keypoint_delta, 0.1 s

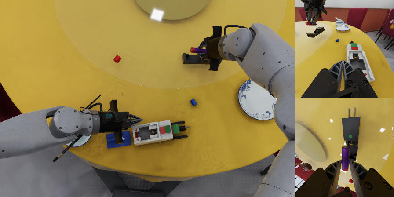R 181 832 452, -39 84 37, -7 37 -93, 17. L -28 880 212, 85 49 18, 20 1 -98, 0. Camera 940, 0 95 31, 100 0 0

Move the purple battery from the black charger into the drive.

R500500500499505486501494514 L484491464502499492503499492
